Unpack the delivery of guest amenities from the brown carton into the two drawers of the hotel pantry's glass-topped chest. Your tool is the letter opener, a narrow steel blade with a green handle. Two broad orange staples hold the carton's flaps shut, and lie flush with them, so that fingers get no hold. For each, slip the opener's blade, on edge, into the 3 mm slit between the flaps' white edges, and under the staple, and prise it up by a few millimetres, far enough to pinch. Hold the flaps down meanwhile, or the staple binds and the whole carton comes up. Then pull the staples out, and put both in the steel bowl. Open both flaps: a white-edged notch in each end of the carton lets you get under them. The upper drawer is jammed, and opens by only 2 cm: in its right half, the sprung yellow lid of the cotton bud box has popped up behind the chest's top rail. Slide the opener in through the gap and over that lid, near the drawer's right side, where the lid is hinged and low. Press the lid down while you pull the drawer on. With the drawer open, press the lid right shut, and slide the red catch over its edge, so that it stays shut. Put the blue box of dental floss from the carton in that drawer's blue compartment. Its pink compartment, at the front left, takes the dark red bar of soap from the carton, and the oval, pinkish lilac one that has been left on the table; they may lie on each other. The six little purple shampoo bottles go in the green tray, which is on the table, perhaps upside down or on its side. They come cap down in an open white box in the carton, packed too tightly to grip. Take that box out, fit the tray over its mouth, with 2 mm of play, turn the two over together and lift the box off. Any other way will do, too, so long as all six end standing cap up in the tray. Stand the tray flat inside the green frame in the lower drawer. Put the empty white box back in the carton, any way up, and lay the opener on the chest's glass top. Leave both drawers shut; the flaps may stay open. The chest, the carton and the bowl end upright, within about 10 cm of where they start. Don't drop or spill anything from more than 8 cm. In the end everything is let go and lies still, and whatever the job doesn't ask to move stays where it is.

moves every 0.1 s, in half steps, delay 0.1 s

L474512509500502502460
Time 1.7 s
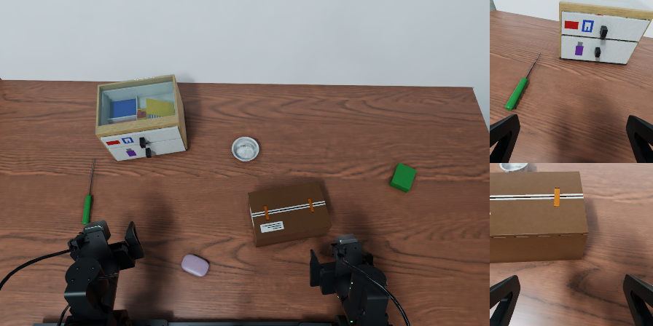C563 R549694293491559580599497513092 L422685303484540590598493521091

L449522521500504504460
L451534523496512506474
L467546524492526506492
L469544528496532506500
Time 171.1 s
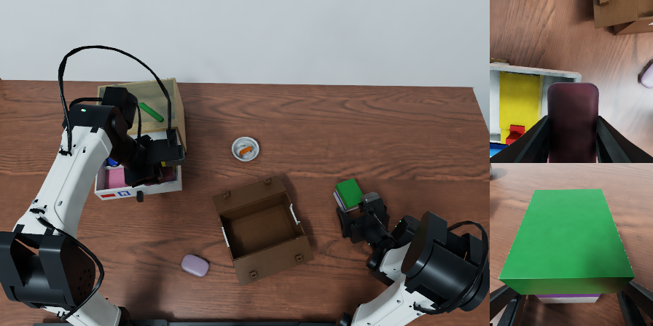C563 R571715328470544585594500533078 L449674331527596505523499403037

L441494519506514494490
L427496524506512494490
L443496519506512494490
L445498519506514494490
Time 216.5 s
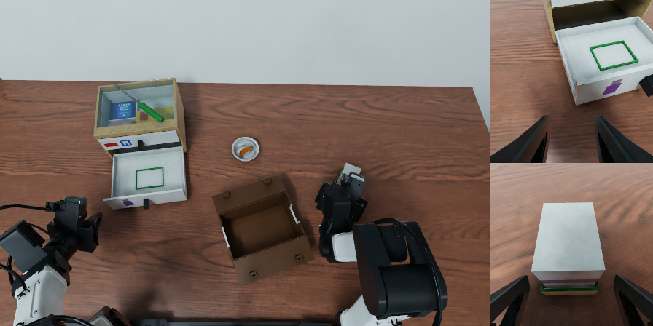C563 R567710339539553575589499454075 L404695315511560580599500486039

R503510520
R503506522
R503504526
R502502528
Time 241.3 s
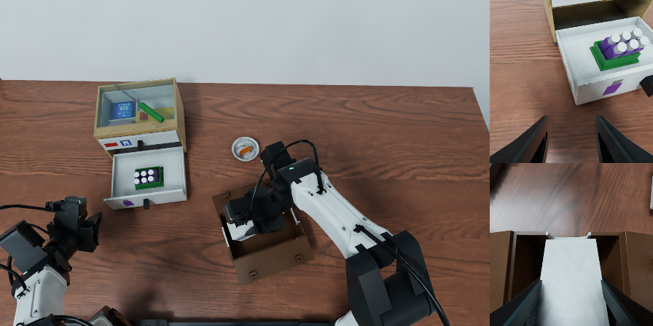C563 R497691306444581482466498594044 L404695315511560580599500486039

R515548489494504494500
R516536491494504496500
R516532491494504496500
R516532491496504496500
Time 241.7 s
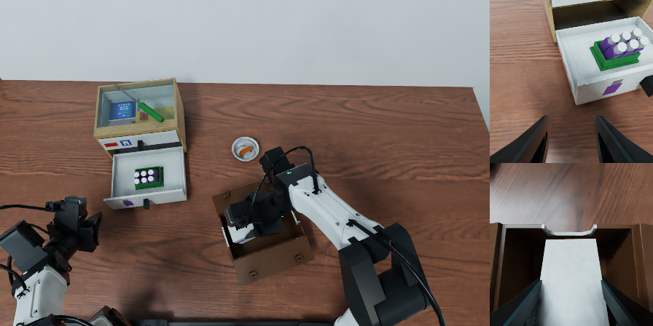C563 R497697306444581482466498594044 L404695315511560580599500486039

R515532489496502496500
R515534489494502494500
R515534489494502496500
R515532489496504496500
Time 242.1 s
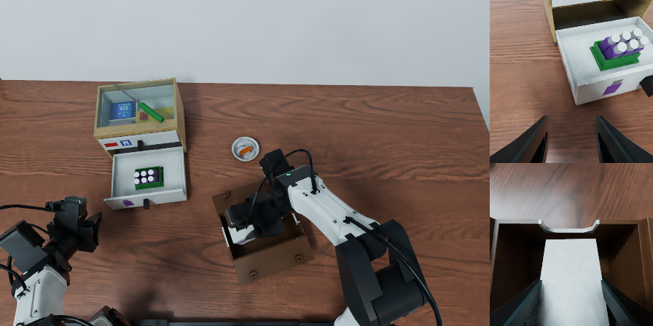C563 R497699306444581481466498594044 L404695315511560580599500486039

R515524489496504496500
R515518489496504496500
R514516491496504496500
R516516491496504496500
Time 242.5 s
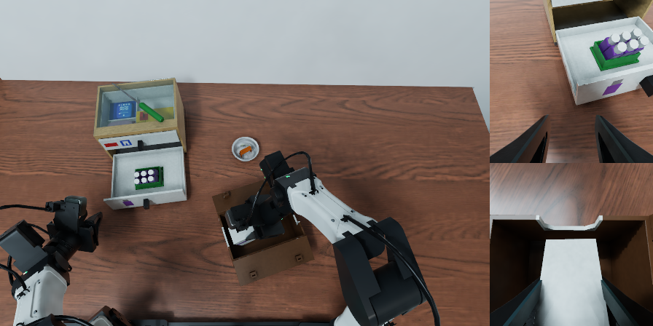C563 R497701306444581482466498594044 L404695315511560580599500486039

R516514491496504496500
R512510493496502496500
R506506498
R504504498
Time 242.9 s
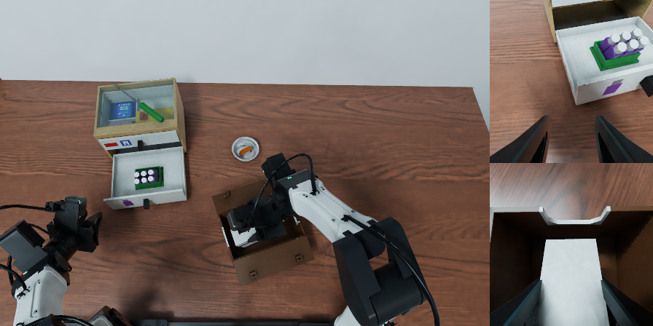C563 R499702305445581481467500594044 L404695315511560580599500486039

R504502498
R502502498
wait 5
R500500500500500500514
R500500500500500500509
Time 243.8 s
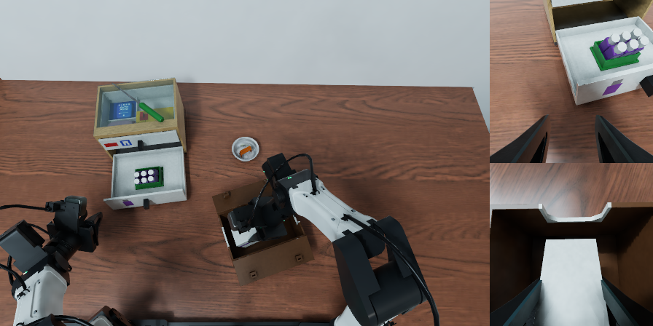C563 R499703305445582481467500595046 L404695315511560580599500486039

hold
hold
hold
hold
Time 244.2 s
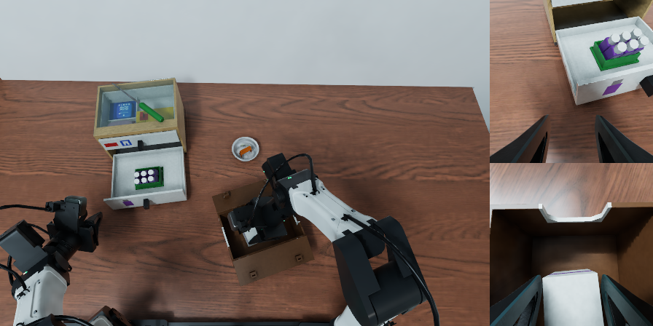C563 R499703305445582481467500595053 L404695315511560580599500486039

hold
R500474500
R500448500
R498412508
R497380524512500505500
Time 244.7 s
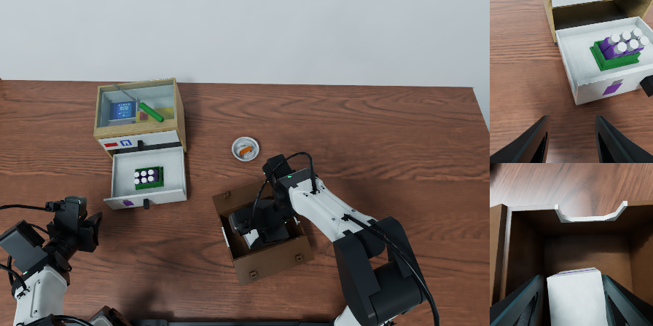C563 R501701302448582475468508594053 L404695315511560580599500486039

R494360532519500509500
R492358536519500511500
R466400542517502515500
R439442549513504519500
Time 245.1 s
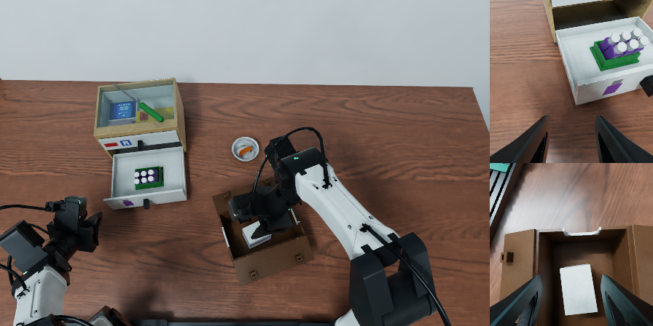C563 R500683305447582477468506595053 L404695315511560580599500486039

R422470546505506520500
R434482534499506516500
R432488530495508516500
R424486536497508518500
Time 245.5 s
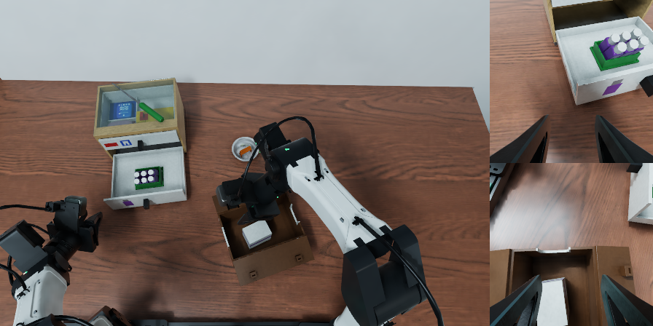C563 R492681311441579481470501595053 L404695315511560580599500486039

R410488543497508520500
R429488528495508516500
R429488528493508516500
R422484534495508518500
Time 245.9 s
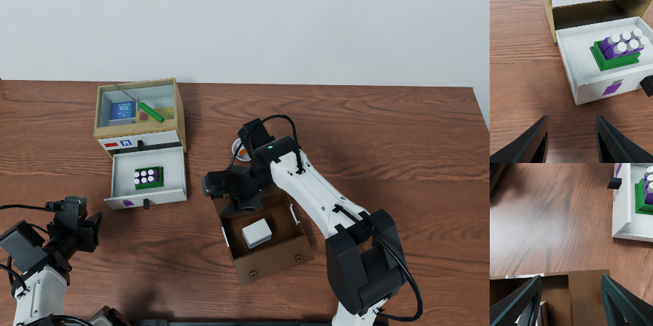C563 R482683317435574482473500596053 L404695315511560580599500486039

R408488543495508520500
R429488528493506516500
R429488528493506516500
R422486534495508520500
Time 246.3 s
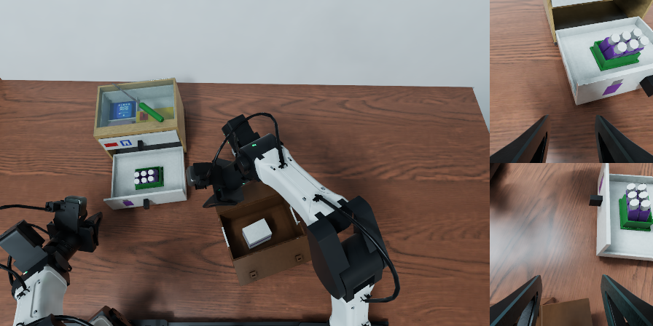C563 R472685323430569484477499597053 L404695315511560580599500486039

R408486539495508522500
R429488522491506515500
R429488524491506515500
R422486532493506518500
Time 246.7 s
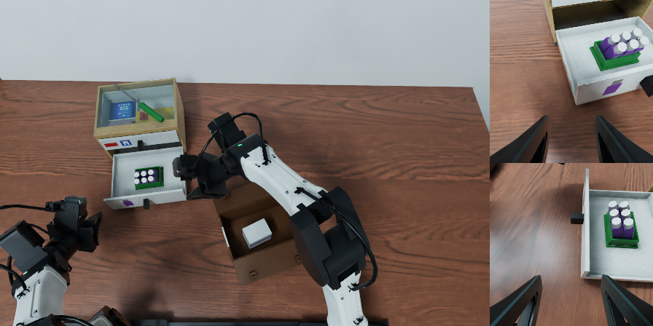C563 R461686329424564486481499598053 L404695315511560580599500486039

R410488539493506520500
R429490524491504515500
R429490524491504517500
R422484530495506518500
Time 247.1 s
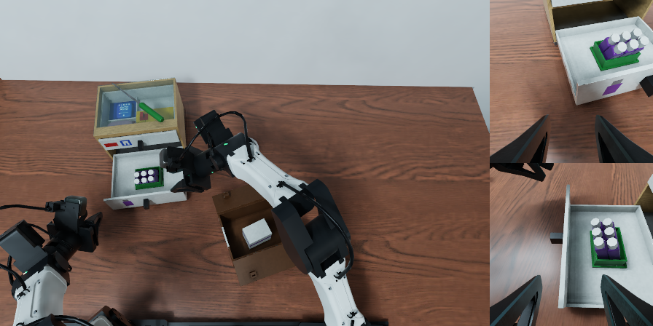C563 R451688335420559487484499599053 L404695315511560580599500486039

R410486537495506520500
R429492520491504515500
R435496518491504513500
R439492519493504514500
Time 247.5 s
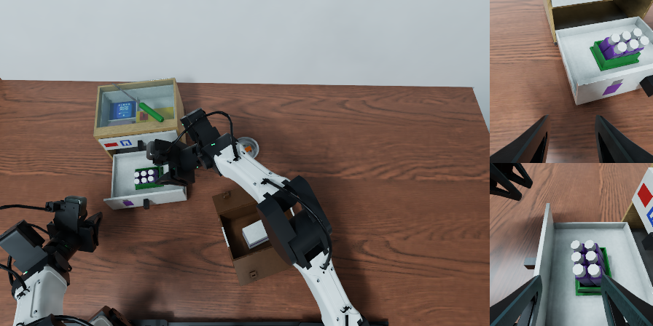C563 R440690341415552490487499599053 L404695315511560580599500486039

R437488521497502514500
R445490513495502512500
R451490511497500510500
R462484506496500508500
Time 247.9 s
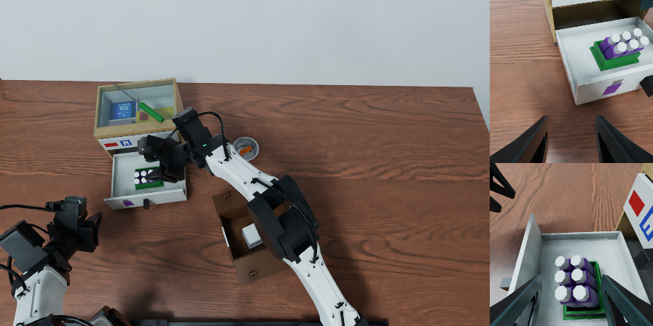C563 R433692345412547491490500599053 L404695315511560580599500486039

R468488502498500508500
R472490498500498506500
R472494498
R470498498
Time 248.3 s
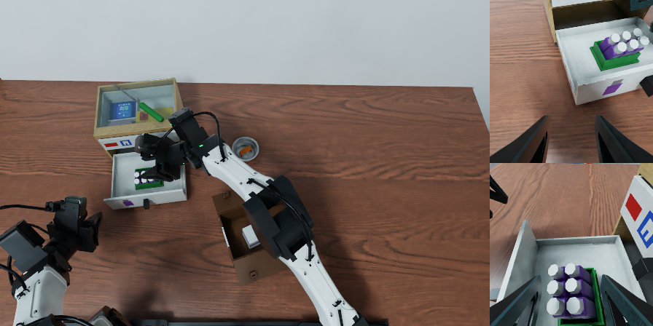C563 R430692346412546491491501600053 L404695315511560580599500486039

R472498496
R472498496
R476494497
R478490499
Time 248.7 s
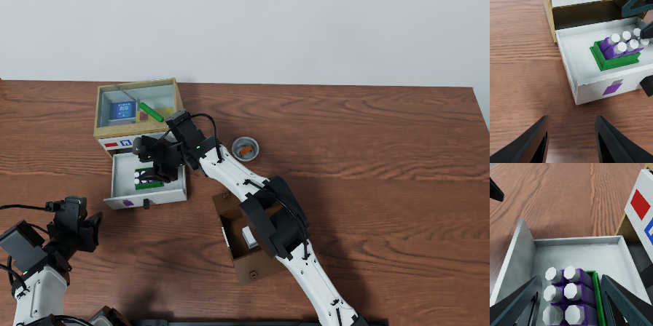C563 R428695346412546490490501599053 L404695315511560580599500486039

R482486499
R484484499
R484484499
R484484499
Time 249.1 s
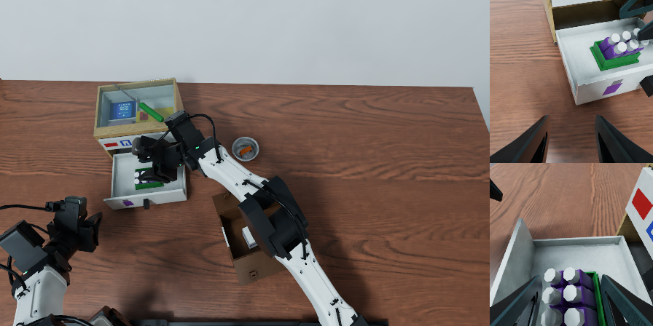C563 R427695346412546490490501599053 L404695315511560580599500486039

R486488497
R492494496
R496498500
hold
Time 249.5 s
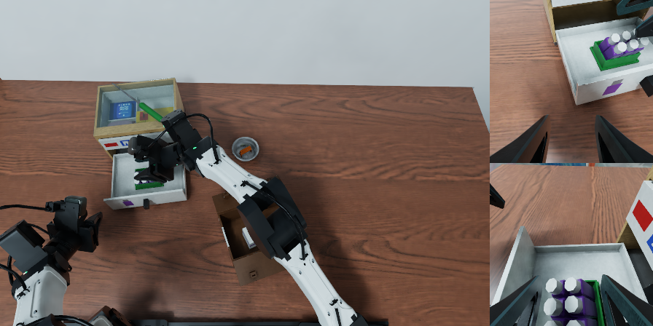C563 R426693345411545490489501599053 L404695315511560580599500486039

hold
hold
hold
R502500502500502502508
R500500502500502502508
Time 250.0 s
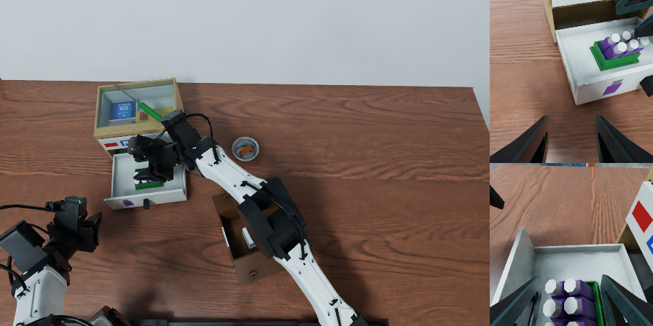C563 R425693346411544490489500599055 L404695315511560580599500486039

R504504498498502498505
R506508496
R506508496
R506508496
